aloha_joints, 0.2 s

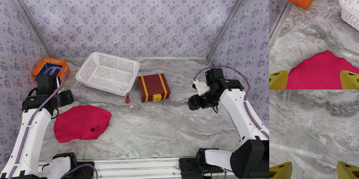R joints -3 72 63 -66 -4 -14, 250 -305 167, 24 5 -97, 19 -98 0, 53. L joints 4 61 56 -49 -8 -12, 277 353 209, 57 19 -80, 34 -94 1, 63. Camera -122 35 848, 57 -4 -82, -4 -100 2
[0.063, 1.057, 0.982, -0.864, -0.135, -0.211, 0.68, -0.045, 1.262, 1.098, -1.160, -0.071, -0.243, 0.57]

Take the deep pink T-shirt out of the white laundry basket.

[0.187, 1.058, 0.862, -0.542, -0.003, -0.461, 0.47, 0.204, 1.353, 1.158, -1.095, 0.112, 0.144, 0.47]
